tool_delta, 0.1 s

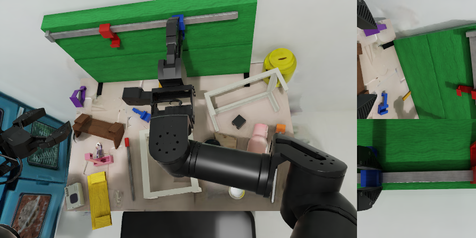R -118 518 437, 3 3 100, 1 -100 3, 31. L -520 648 268, 38 56 73, 89 0 -45, 108. Camera 829, -20 93 32, 98 21 0

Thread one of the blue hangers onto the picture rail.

R499500500500500500517 L502506504497502503488
